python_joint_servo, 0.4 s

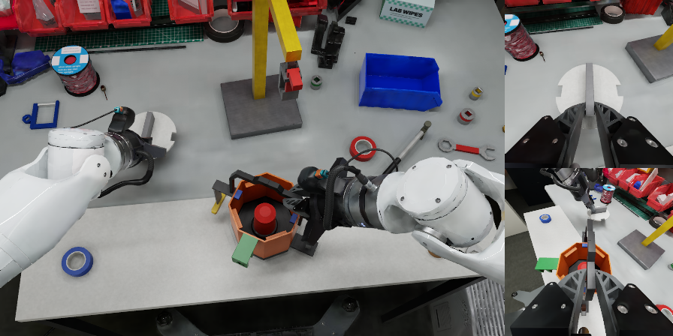R joints -105 36 124 -129 115 37 10, 375 -35 200, 38 54 -75, 85 -52 5, 9. L joints -37 -31 42 -100 -129 38 26, 568 244 80, 57 -11 -81, -19 -98 0, 12. Camera 94 51 899, 44 -4 -90, -8 -100 0
right.servo_j([-1.835, 0.627, 2.168, -2.258, 2.002, 0.638, 0.171])
right.gripper.move(0.009)
left.servo_j([-0.653, -0.546, 0.736, -1.748, -2.255, 0.667, 0.453])
left.gripper.move(0.012)

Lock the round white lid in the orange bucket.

right.gripper.move(0.000)
left.servo_j([-0.763, -0.401, 0.725, -1.861, -2.067, 0.828, 0.261])
left.gripper.move(0.000)
